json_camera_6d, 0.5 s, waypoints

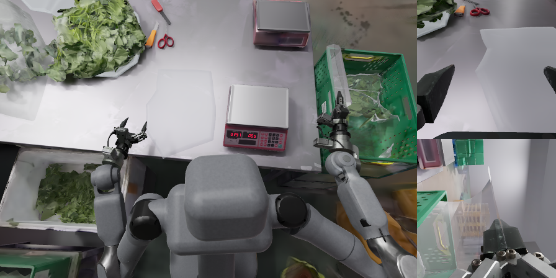R 525 -185 911, 17 -94 31, -8 -32 -94, 2. L -324 -85 1030, 21 -79 57, 98 20 -9, 88. Camera 1075, 1 -33 -94
{"right": {"position": [0.525, -0.185, 0.911], "rotation": [-0.983, -0.130, 0.132, -0.084, -0.322, -0.943], "gripper": 0.002}, "left": {"position": [-0.324, -0.085, 1.030], "rotation": [0.046, -0.579, -0.814, 0.976, 0.199, -0.086], "gripper": 0.088}}

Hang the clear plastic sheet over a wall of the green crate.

{"right": {"position": [0.487, -0.157, 1.000], "rotation": [-0.985, -0.117, 0.127, -0.081, -0.333, -0.939], "gripper": 0.000}, "left": {"position": [-0.324, -0.085, 1.030], "rotation": [0.046, -0.579, -0.814, 0.976, 0.199, -0.086], "gripper": 0.088}}
